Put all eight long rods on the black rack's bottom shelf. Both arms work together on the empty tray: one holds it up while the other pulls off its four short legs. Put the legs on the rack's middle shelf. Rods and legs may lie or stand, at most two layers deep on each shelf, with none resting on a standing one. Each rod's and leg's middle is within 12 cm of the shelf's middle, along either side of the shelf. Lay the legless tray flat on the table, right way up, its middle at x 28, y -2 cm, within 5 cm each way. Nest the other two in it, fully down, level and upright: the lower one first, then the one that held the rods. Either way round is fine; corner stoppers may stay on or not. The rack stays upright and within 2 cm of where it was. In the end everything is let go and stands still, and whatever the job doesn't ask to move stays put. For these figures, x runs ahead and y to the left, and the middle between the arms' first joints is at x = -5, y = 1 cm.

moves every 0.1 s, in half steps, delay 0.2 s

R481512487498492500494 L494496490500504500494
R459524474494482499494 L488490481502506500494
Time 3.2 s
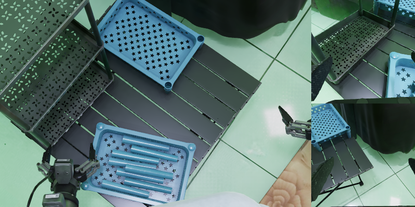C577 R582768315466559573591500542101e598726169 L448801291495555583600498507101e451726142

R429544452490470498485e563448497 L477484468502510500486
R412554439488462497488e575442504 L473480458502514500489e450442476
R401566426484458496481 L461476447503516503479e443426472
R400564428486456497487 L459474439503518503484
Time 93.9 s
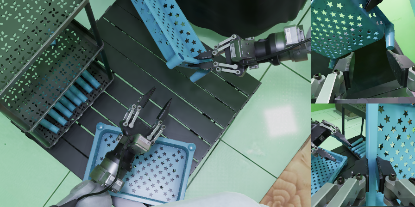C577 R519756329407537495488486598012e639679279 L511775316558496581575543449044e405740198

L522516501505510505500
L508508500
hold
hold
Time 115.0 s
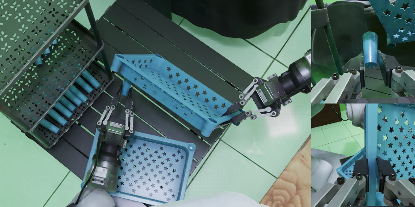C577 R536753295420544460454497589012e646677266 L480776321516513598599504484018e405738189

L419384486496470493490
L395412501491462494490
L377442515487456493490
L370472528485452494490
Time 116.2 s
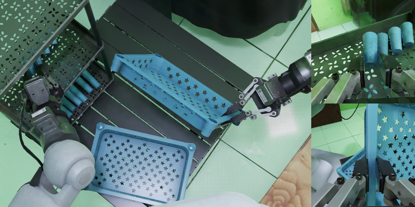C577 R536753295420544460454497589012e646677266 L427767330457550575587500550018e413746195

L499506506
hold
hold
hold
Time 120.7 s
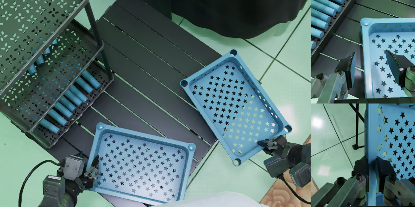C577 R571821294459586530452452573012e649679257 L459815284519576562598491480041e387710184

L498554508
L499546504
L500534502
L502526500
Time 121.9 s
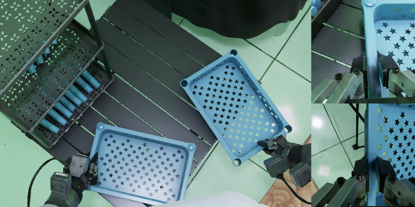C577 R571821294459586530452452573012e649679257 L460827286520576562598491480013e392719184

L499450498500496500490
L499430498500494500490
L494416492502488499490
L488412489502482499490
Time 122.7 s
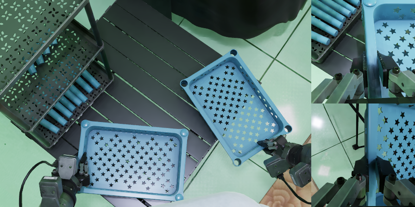C577 R571821294459586530452452573012e649679257 L453804283506576564600492499013e386705183

L497476495500492498490
L502488500
hold
hold
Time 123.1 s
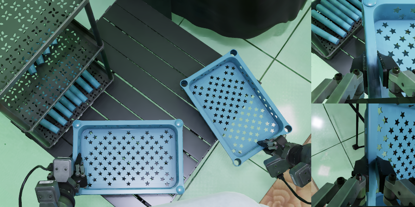C577 R571821294459586530452452573012e649679257 L452800282504576565600492504013e385703182

hold
R477500501500492500490
R454502501500482500490
R417504502500468500490
R394504505502460500490
R381504508501456502490
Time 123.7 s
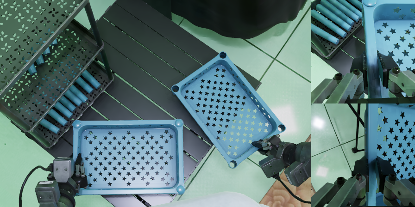C577 R561822293456587523440452565012e644682268 L452800282504576565600492504013e385703182

R385506507501456502490
R399512508502460500490
R412518507502466500490
R438526508500476500490
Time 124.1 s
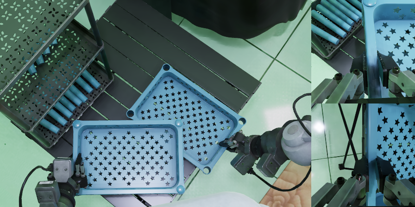C577 R541824293450586511426452546012e635687284 L452800282504576565600492504013e385703182

R458534504500484500490
R485534504500492500490
R494528501
R503516503
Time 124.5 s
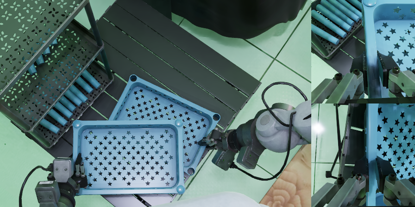C577 R531830294449586504421451536012e626692294 L452800282504576565600492504013e385703182

R500504502
hold
hold
hold
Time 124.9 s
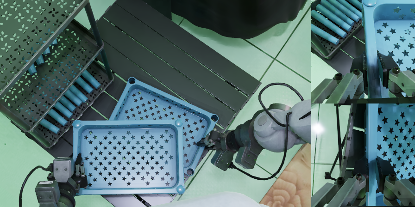C577 R531831294449586504421451536012e625694295 L452800282504576565600492504013e385703182

R500498502500500500515
R500498500500500500515
R513478499500502500512
R523458497
R550432498500500500506
R567416496500498500506
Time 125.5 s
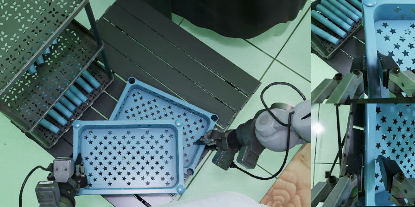C577 R534828294449586505421451537025e629690291 L452800282504576565600492504013e385703182

R578422502500502500513
R573434503500502500510
R560452506502502500512
R544464507501502502507
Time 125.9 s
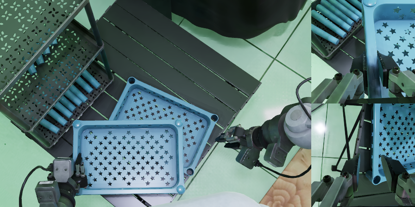C577 R549813294450586504420452536038e641680275 L452800282504576565600492504013e385703182

R520480501
R506492501
hold
hold
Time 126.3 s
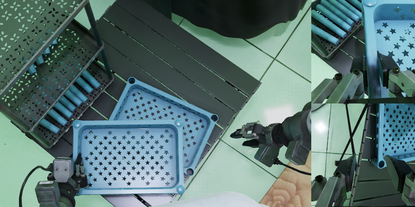C577 R554809295449586505421451537044e647677263 L452800282504576565600492504013e385703182

hold
L511500521500508502490
L525500541501514504490
L541496578502522507490
L552496597502530509490
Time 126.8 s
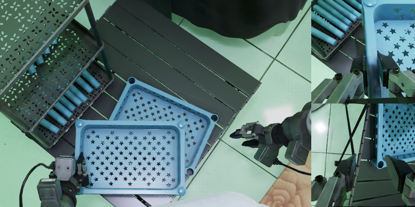C577 R554809295449586505421451537044e647677263 L456800287507577564600494496013e387710185

L556490617504532509490
L555492619504532509490
L551498611504530509490
L546502600504526509490e506538609
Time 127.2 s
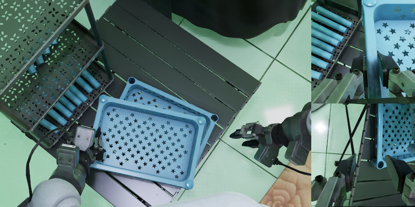C577 R554809295449586505421451537044e647677263 L467800305516577562597499476013e392723193

L535516576504520509490e499518598
L529526559504518509490
L516538527500510508490
L506536510501502506490e498498534
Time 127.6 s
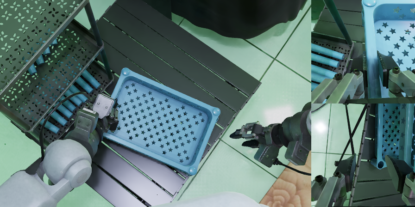C577 R554809295449586505421451537044e647677263 L475802321521576562592506461013e394731209

L500530500e489486530
L499520498
L499512498
L503510495
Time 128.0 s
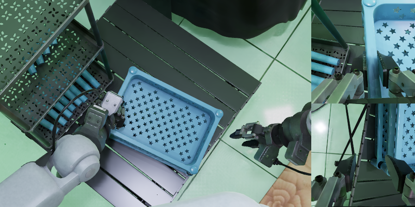C577 R554809295449586505421451537044e647677263 L477807322521576562591508460013e395732215

L507516496499500498490e491488520
L508524494497500495490e488484524
L499532498495502495490
L494540499494500492490
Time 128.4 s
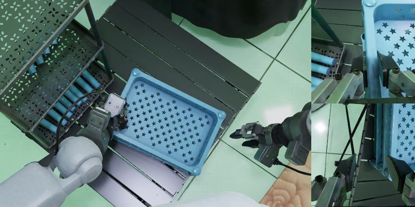C577 R554809295449586505421451537044e647677263 L480809321522576561592505460013e394731217

L490542498494498492490
L488540497493500494490
L488536497493500494490e493490511
L486532499495500495490e491488512
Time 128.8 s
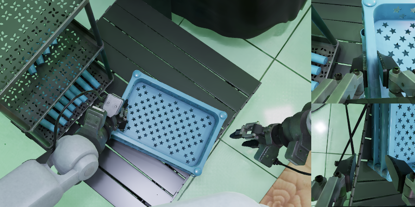C577 R554809295449586505421451537044e647677263 L480815321528576559591498459014e393730219

L484530500495500495490
L482530500495498495490
L487526503495498495490
L490526500495500495490
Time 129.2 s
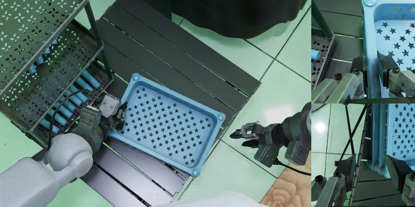C577 R554809295449586505421451537044e647677263 L479820321532576557591492460014e393729220

L494516501
L494508501
L498502501
hold
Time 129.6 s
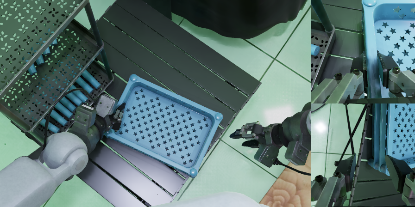C577 R554809295449586505421451537044e647677263 L478823321534576555591489460014e393729220

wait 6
L498500500500500500515
L499500498500500500515
L497476495500500500513
L494454492
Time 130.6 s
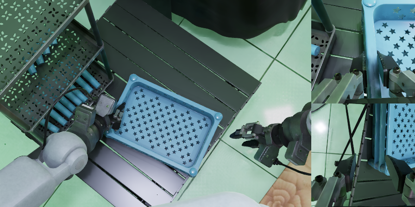C577 R554809295449586505421451537044e647677263 L478823321534576555591489460023e392728220

L491420479502500500510
L491398463502500500510
L495406443500500500522
L500424434500500500517
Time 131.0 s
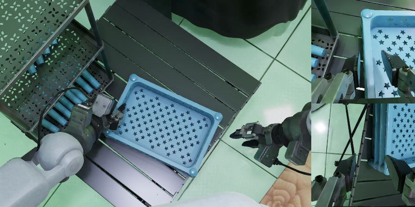C577 R554809295449586505421451537044e647677263 L476809317533576555591489460034e388722216

L502448441500502500519
L501460453500502500511
L498480475500500500507
L498494489e493486502
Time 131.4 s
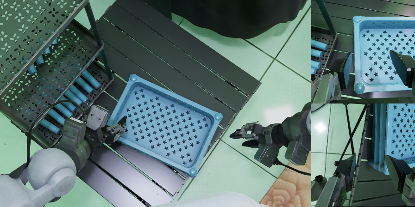C577 R554809295449586505421451537044e647677263 L477796307534576555591489460058e383713210

L497502497e497494505
L494502499
L494502499
L494502499
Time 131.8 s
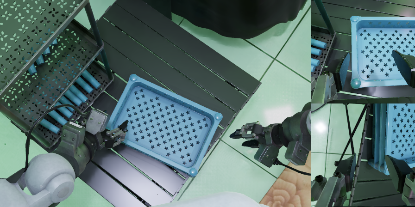C577 R554809295449586505421451537044e647677263 L477796306534576555591488460059e382711210

L494502499
L497502497
hold
hold
hold
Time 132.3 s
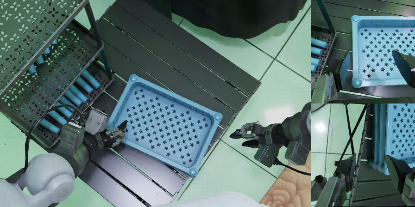C577 R554809295449586505421451537044e647677263 L476796306534576555591489460059e382711210

hold
hold
hold
hold
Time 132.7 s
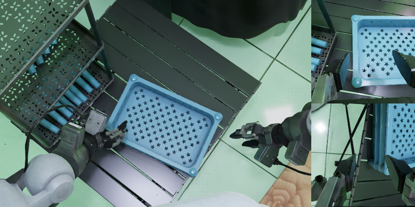C577 R554809295449586505421451537044e647677263 L476796306534576555591489460059e382711209

hold
hold
hold
hold
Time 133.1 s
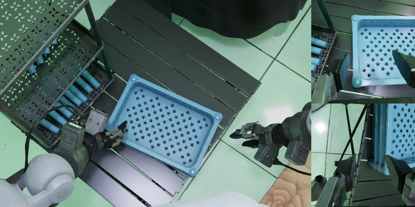C577 R554809295449586505421451537044e647677263 L476796306534576556591489460059e382711209

hold
hold
hold
